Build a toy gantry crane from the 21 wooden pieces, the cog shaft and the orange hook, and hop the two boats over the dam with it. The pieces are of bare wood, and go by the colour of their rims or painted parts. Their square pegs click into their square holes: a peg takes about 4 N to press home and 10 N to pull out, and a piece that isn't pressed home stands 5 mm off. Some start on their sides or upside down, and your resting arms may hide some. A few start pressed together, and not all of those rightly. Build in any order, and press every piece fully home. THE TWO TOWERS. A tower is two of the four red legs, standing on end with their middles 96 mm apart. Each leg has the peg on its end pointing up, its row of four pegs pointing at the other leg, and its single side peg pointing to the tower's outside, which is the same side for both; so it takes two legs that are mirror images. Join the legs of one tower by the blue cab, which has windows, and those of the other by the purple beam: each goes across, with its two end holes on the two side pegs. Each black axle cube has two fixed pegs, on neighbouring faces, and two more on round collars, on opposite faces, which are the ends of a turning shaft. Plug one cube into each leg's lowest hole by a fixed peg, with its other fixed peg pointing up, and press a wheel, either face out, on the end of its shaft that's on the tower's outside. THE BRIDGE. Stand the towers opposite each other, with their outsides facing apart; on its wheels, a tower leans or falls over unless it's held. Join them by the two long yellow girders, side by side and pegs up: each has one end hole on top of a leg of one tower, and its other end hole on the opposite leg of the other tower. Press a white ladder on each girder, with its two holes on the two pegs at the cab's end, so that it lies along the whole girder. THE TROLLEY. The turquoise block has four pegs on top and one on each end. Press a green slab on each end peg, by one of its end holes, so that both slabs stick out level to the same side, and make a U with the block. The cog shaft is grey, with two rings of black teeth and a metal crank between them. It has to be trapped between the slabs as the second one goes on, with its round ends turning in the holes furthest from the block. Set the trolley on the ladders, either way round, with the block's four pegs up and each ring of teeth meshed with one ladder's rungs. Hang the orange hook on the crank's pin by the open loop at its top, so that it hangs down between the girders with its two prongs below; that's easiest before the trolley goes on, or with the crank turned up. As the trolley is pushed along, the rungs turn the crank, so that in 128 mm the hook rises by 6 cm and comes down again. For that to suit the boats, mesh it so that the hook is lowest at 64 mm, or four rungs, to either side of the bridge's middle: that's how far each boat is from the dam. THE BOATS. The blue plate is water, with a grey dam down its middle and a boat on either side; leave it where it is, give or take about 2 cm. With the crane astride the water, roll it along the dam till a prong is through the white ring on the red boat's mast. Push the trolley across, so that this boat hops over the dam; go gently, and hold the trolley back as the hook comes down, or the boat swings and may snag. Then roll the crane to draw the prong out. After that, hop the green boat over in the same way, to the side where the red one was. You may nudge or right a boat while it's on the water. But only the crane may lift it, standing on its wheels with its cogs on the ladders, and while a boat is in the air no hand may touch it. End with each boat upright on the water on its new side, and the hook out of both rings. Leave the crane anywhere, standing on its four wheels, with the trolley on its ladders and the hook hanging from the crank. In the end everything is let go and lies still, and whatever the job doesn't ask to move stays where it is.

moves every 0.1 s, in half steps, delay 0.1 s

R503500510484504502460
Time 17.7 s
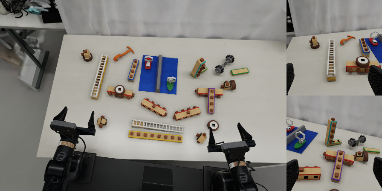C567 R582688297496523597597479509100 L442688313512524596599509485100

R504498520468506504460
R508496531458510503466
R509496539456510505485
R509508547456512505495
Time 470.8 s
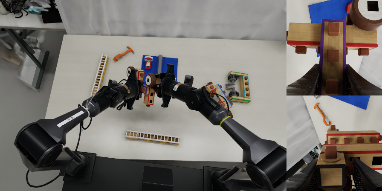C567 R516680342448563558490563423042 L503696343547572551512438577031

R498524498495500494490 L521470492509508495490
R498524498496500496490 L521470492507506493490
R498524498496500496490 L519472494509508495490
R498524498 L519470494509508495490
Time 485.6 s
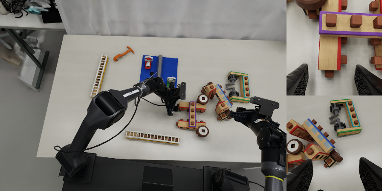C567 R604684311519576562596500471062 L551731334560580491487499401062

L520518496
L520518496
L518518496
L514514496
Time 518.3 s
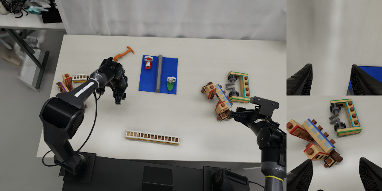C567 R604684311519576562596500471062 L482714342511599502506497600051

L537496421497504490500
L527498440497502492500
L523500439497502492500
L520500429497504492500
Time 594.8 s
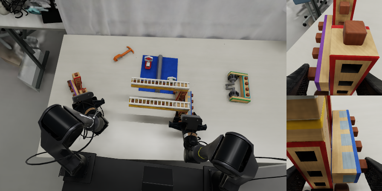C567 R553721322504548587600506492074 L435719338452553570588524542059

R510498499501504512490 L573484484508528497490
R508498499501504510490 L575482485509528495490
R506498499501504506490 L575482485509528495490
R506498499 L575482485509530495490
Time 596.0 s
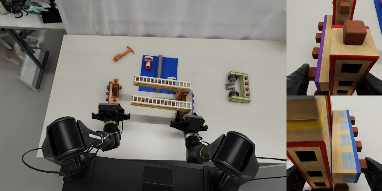C567 R554721322503548588599511491074 L469719330492554584599513501059

L530488503510512499490
L527490503510508499490
L527490503510508499490
L525488505510506499490
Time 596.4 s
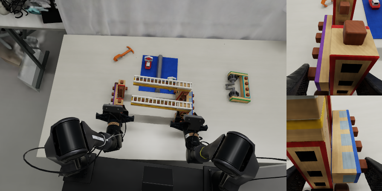C567 R554721322503548588599511491074 L474720330498554584599512495059

L523490503510506499490
L523490503508506499490
L522492501508506499490
L520492502508506499490
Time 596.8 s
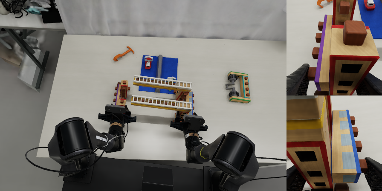C567 R554721322503548588599511491074 L477720330499553585599511494059

L514490502508506499490
L510490503506506499490
L508490503506504501490
L506490503506504501490
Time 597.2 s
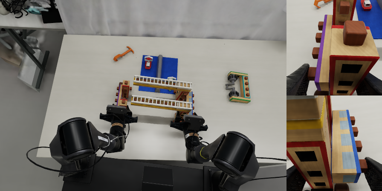C567 R554721322503548588599511491074 L478720330501553585599511493059

L506490503506504501490
L504490504506502501490
L502490504
L498490504
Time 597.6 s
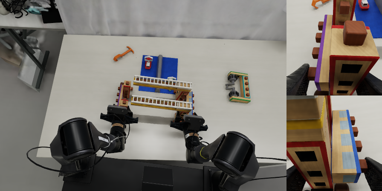C567 R554721322503548588599511491074 L479720329502552585599511491059

L499490506
L496492504
L498496502
hold
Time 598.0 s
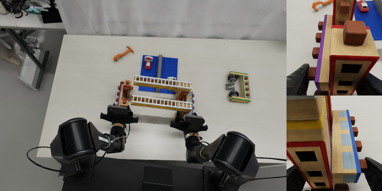C567 R554721322503548588599511491074 L479719330502550586599512491059

hold
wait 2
L506498497
L511496495500498498490
L523498493
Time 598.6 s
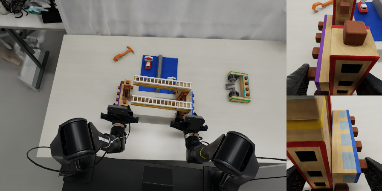C567 R554721322503548588599511491074 L481719330502550587599511491059

L530500495
L524500495
L520502496
L516502496
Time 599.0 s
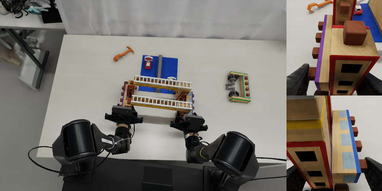C567 R554721322503548588599511491074 L485719329502550587599510492059

L516502498
L516502498
L510502497
L510502497
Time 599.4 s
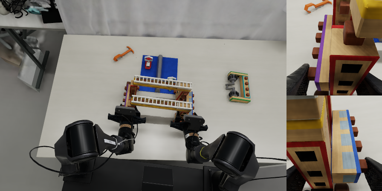C567 R554721322503548588599511491074 L488719329502550587599510492059

L512502497
L514502498
L508502499
hold
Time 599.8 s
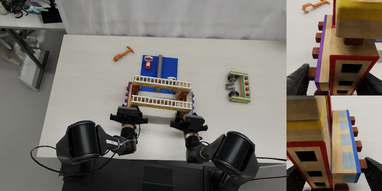C567 R554721322503548588599511491074 L490719329502550587599510492059

hold
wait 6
L502500496
L502498496498498502490
L502494496
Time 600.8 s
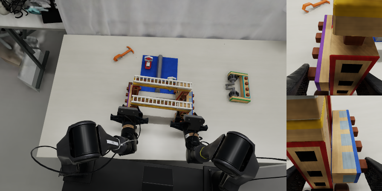C567 R554721322503548588599511491074 L490719328501550586599511492059

L502492498
L500490500
L502488500
L502486500
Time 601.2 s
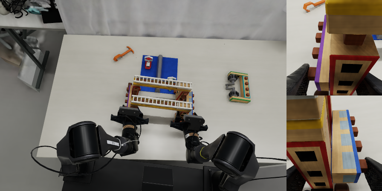C567 R554721322503548588599511491074 L490719328499551586599514493059

L504486500
L504484502
L504484502
L504484502
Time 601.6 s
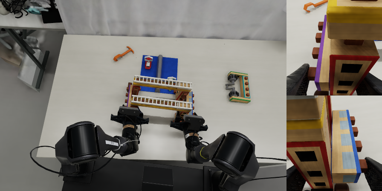C567 R554721322503548588599511491074 L490718328499551586599513493059

L502484500
L502486502
L504488502
L504490502
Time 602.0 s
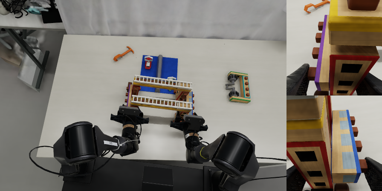C567 R554721322503548588599511491074 L490717328499551586599513493059

L504492502
L504492502
L504492502
L502494502
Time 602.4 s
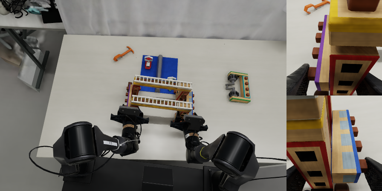C567 R554721322503548588599511491074 L490717328499551586599513493059

L502496500
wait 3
L500498502
L500498502500502498490
hold
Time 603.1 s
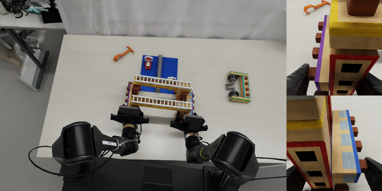C567 R554721322503548588599511491074 L491716328500551586599512493059

hold
L498500502500504502490
hold
L500500502500506502490
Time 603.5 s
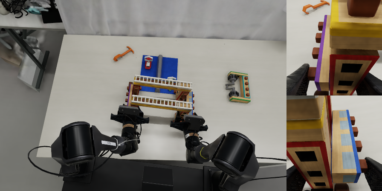C567 R554721322503548588599512491074 L491715328502551586599511492059

hold
L498502500
L498500498
hold
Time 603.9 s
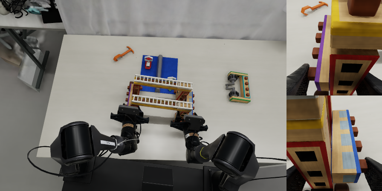C567 R554721322503548588599512490074 L491715328503551586599511490059

hold
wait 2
R498500500500498498490
R496500500500498496490
R496500500499498492490 L496506500500500498490
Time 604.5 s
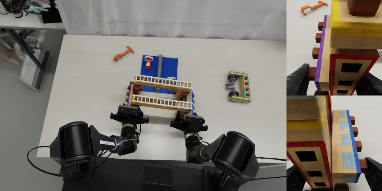C567 R554721322503548588599512490074 L491715328503551586599511490059

R494500501499498490490 L494510503
R492500501499498490490 L494514503501500494490
R492502501499498490490 L494516505501500494490
R492502501499498490490 L494516505501498494490
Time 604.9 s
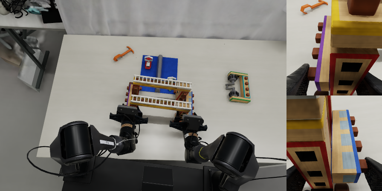C567 R554721322505548588599508490074 L490716328504551586599510489059

R492502501499498490490 L494516505503498494490
R492502501499498488490 L494516505503498494490
R492502501499498488490 L495516507503498494490
R494502501499498492490 L495514507504498496490
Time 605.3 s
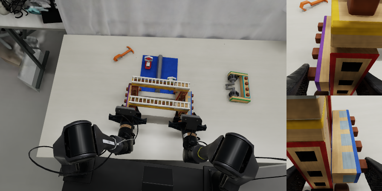C567 R553721322507549587599504490074 L489720328506551586599506489059

R494502501 L495512509506498495490
R496502500 L495510507504498496490
R496502500 L494510505
R496502500 L494508505
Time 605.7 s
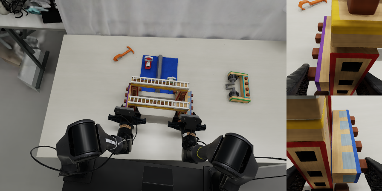C567 R553721322508549587599502490074 L489720329508550586599503489059

L492508503
L492508503
L492508503
L492508503
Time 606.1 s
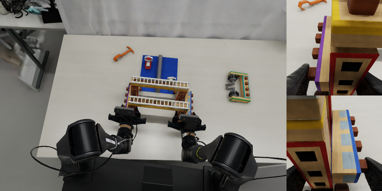C567 R553721322508548587599502490074 L489720329508550586599503489059

L494506503
L494506501
L494504501
L496504500
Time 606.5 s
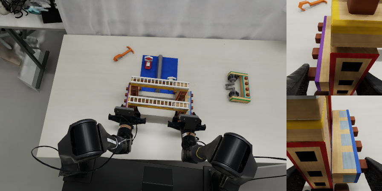C567 R553721322508548587599502490074 L489721329508549587599503489059

L496504500
L496504500
L496504500
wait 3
L498498500
L498496500500500500490
L498496500500500500521
L498496500500500500521
L498496500500500500517
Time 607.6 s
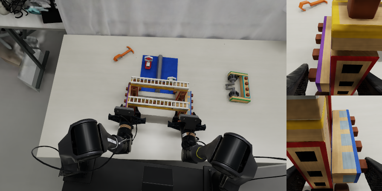C567 R553721322508548587600501490074 L488721330507549587599504490077

L504498496
L506498495
L506498495
L506500495
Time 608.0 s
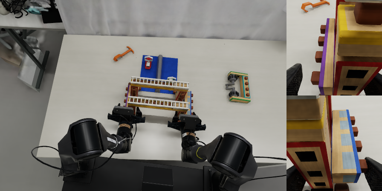C567 R553721322508548587600501490074 L488720330506548587600503491078

L506502495
L504502496
L504502496
L504502498
hold
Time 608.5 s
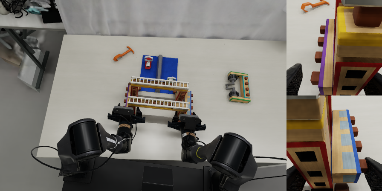C567 R553721322508548587600501490074 L488720330507549587599503490078

hold
hold
hold
L499488478
L497476458
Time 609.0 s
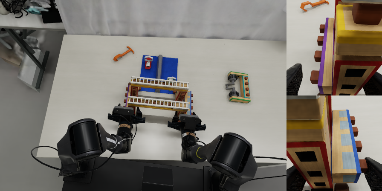C567 R553721322508548587600501490074 L488720329507549587599503490078

L498464448497502492500
L496454450494502487500
L504446463491506475476
L511442475488510465476
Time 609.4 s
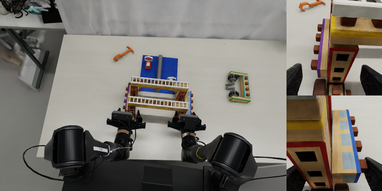C567 R553721322508548587600501490074 L489712321513550585599494488067

L514440480488514461488
L514436482489516459500
L514432482491520459500
L512428481493520458500
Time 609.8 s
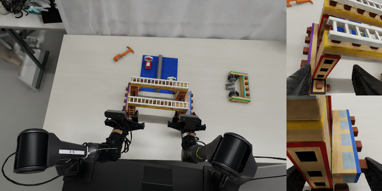C567 R553721322508548587600501490074 L492701317533550580593469481055

L508424479497522458500
L506420479499522460500
L515420490505524471500
L526420501508524481500
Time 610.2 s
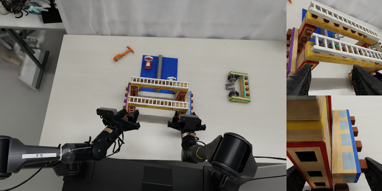C567 R553721322508548587600501490074 L493688313553542574580447472055

L540422516516522496500
L548420529521522504500
L545420539523520509500
L541426544526520513500
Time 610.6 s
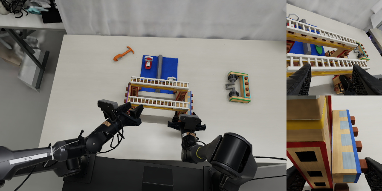C567 R553721322508548587600501490074 L499676317562534570575448459055

L538430548526518517500
L532434551528518519500
L522432556529518521500
L517434558531516521500
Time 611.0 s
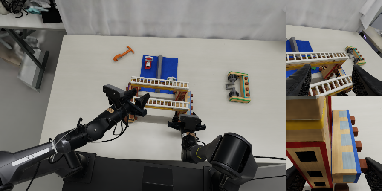C567 R553721322508548587600501490074 L504665324566530569574459447055

L509434559531516525500
L503436560533514524500
L493438561533514526500
L487442564533512528500
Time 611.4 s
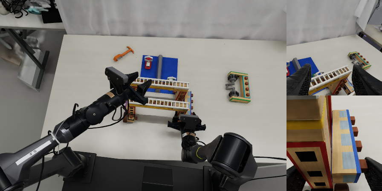C567 R553721322508548587600501490074 L504652334568526568573481434055

L479444565534512530500
L475444563534512530500
L467448560530510531500
L460452559530510535500
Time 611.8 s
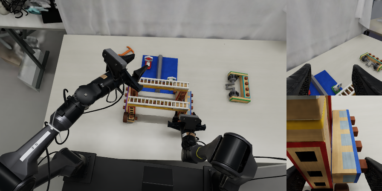C567 R553721322508548587600501490074 L500642344569523569570505429055

L450458558531508539500
L444462557529508541500
L437468551527506541500
L435472550525506541500
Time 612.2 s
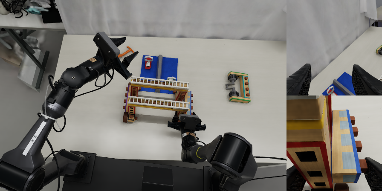C567 R553721322508548587600501490074 L492635352567525570564529428055

L429476544523506544500
L424480541521506544500
L419488535517504544500
L417496534515504545500
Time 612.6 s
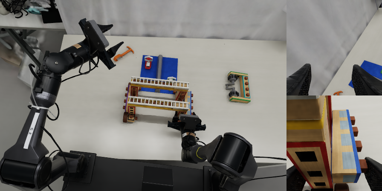C567 R553721322508548587600501490074 L480630359563530571552553432055

L442530525502508538500
L468562516489510529500
L495586507480512520500
L508594501476512515500
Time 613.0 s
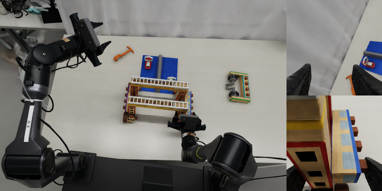C567 R553721322508548587600501490074 L472634361560540569537563431055

L514598496473510511500
L517598492471512511500
L520598486471512511500
L520598482471512511500
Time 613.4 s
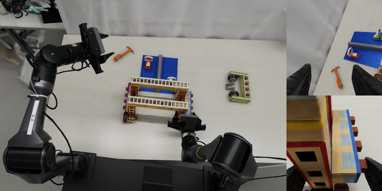C567 R553721322508548587600501490074 L475650359561554557527554420055

L520596478471514511500
L517596474471514509500
L516594468473514509500
L516592466473514511500
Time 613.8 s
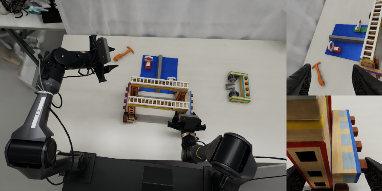C567 R553721322508548587600501490074 L478664354562565544518543412055

L516590462473514511500
L513590458471514511500
L513588454471516511500
L510586450471516511500
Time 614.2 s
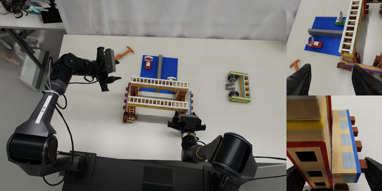C567 R553721322508548587600501490074 L480677348561573531510532406055

L510584447471518513500
L508582443469516514500
L504558461479512508500
L502552462481510508500
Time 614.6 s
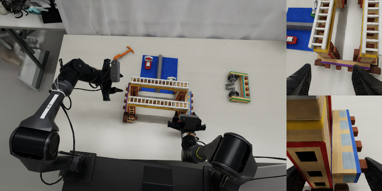C567 R553721322508548587600501490074 L482689339558580515500519402055

L502548462481510508500
L501550460479512508500
L499538470483510506500
L501532474487508506500
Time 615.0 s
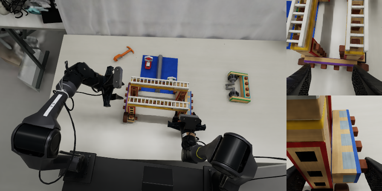C567 R553721322508548587600501490074 L482695334556582506495511401055

L503528475488506503500
L503528475488506503500
L501526478489506505500
L502524480489506505500
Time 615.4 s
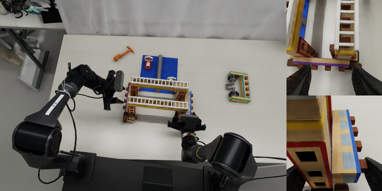C567 R553721322508548587600501490074 L483697331555583502492507401055

L502522482488504503500
L502522480488504503500
L502522480488504503500
L500518484490504503500
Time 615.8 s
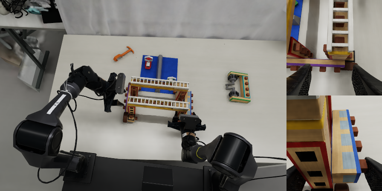C567 R553721322508548587600501490074 L483699329554584499490505401055

L499514490492502503500
L499512492494502503500
L499510494494502503500
L497510494494500503500
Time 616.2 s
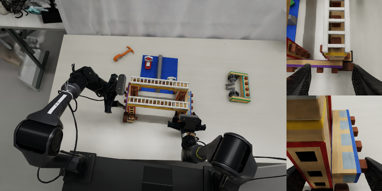C567 R553721322508548587600501490074 L484700328554584497489504401055

L497510494494500503500
L498508496
L500506496
hold
